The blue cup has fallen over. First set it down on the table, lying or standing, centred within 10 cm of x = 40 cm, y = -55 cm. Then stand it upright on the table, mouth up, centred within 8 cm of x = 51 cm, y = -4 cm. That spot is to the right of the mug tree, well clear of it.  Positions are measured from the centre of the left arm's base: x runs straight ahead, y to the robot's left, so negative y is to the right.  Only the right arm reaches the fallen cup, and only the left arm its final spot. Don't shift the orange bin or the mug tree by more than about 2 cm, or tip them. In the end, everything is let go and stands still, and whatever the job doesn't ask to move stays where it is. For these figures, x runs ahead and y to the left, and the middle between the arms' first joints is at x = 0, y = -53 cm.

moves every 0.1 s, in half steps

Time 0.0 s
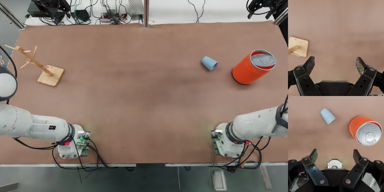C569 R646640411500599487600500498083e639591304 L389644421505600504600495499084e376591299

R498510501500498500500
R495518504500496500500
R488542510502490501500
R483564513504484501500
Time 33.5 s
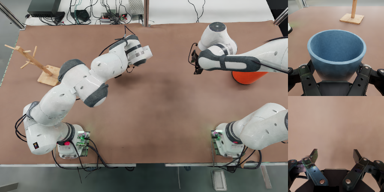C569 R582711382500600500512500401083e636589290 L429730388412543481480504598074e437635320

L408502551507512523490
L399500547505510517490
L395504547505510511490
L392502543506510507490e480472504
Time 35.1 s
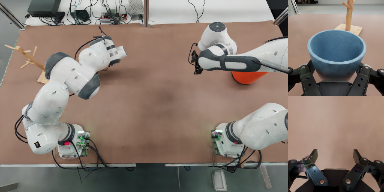C569 R582711382500600500512500401083e636589290 L384735395410537479479503598074e429627324

L493540535506514507490
L498544536506514507490
L495542535506514507490
L495540535507512509490
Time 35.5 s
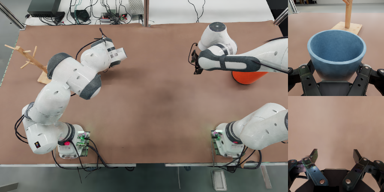C569 R582711382500600500512500401083e636589290 L384739395409537481481504598074e430629324

L495538535507510509490
L495536535508510506490
L498534538508510506490
L500534537510508506490
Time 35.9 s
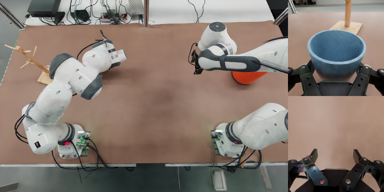C569 R582711382500600500512500401083e636589290 L384741395409537481481505598074e430631325

L500530537510508506490
L500528537510508506490
L502526537510508506490
L502524537510508506490
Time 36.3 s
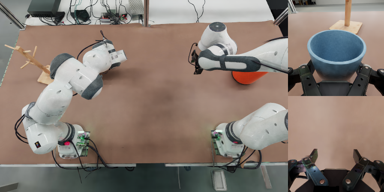C569 R582711382500600500512500401083e636589290 L384743395409537481482505598074e431632325

L502522537510508506490
L499518534508508506490
L497510526506506507490
L498504515504504505490
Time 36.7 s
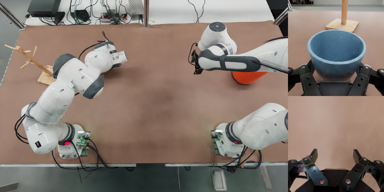C569 R582711382500600500512500401083e636589290 L384745398408536484484501599074e431634327

L499498511
L498498509
L498498509
L498498507
L498498507
L498498507
L498498507
L498498507
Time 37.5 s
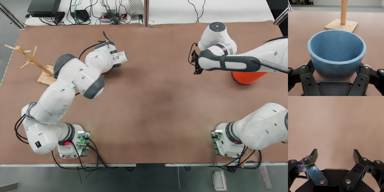C569 R582711382500600500512500401083e636589290 L384745399408535485484500599074e431635327

L500498506
L499498502
hold
hold
hold
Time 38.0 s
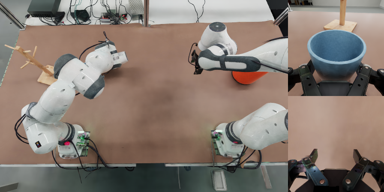C569 R582711382500600500512500401083e636589290 L384745400407535486485500599074e431635327

L500498500500500500514
L500498500500500500510
L500498500499500498510
L500498500499500498508
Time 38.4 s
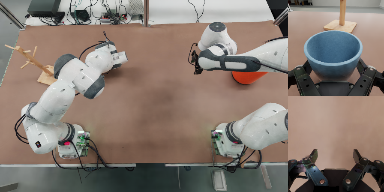C569 R582711382500600500512500401083e636589290 L384745400407535486485500599084e431635327

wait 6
L501498498
L503496497
L508494498
L515492500
L521490500
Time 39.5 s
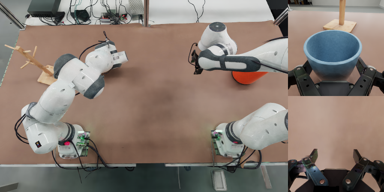C569 R582711382500600500512500401083e636589290 L384745400407535487486500599083e431635327

L538482502
L552476502
L569462501
L579454500
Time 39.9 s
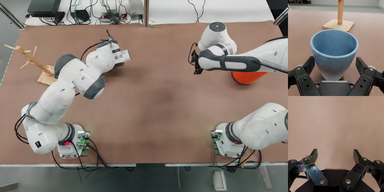C569 R582711382500600500512500401083e636589290 L391743403407536488486498599083e432635327

L585434501
L587418498494496502500
L579416494494496500500
L568422491493496498500
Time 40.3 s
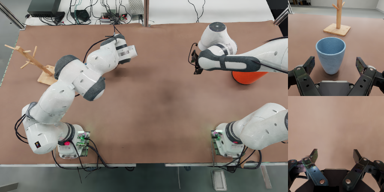C569 R582711382500600500512500401083e636589290 L402731405407534489487497599083e433634325

L552440487493496498500
L541454484493496498500
L529472484491496498500
L520482482491496498500
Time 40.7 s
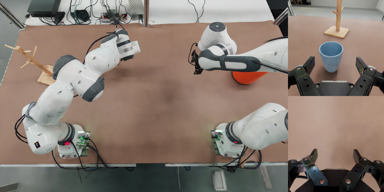C569 R582711382500600500512500401083e636589290 L408724406407535489487497599083e432632324

L515492481491496498500
L511498480491496498500
L510500478493496498500
L510500478494496500500
L510500478494496500500
L510500478494496500500
L510500478494496500500
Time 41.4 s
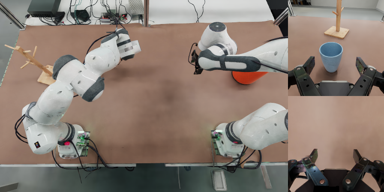C569 R582711382500600500512500401083e636589290 L408723406407535488487497599083e432632324

L510500478494496500500
L509502481493496498500
L507500490
hold
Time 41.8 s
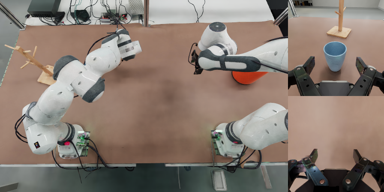C569 R582711382500600500512500401083e636589290 L409723404407535487485500599083e433632323

hold
hold
hold
hold
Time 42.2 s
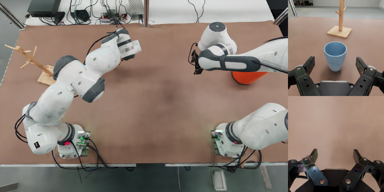C569 R582711382500600500512500401083e636589290 L409723404408536486485500599083e433632323

hold
hold
hold
hold
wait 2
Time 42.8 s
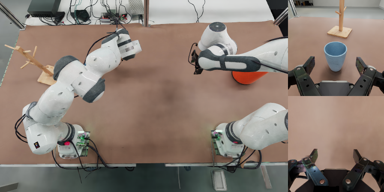C569 R582711382500600500512500401083e636589290 L409723404408535486485500599083e433633323

hold
hold
hold
hold
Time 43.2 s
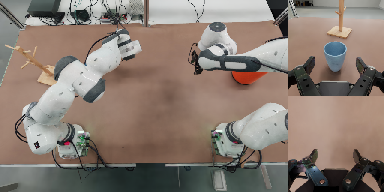C569 R582711382500600500512500401083e636589290 L409723404407535486485500599083e433633323

hold
hold
hold
hold
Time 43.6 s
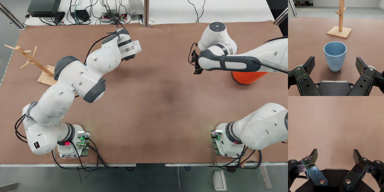C569 R582711382500600500512500401083e636589290 L409723404407535486485500599083e433633323

hold
hold
hold
hold
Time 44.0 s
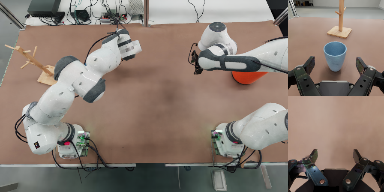C569 R582711382500600500512500401083e636589290 L409723404407535486485500599083e433633323

hold
hold
hold
hold
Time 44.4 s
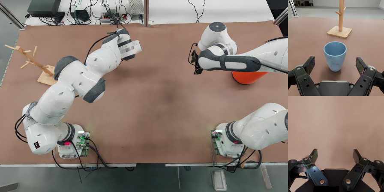C569 R582711382500600500512500401083e636589290 L409723404407535486485500599083e433633323

done
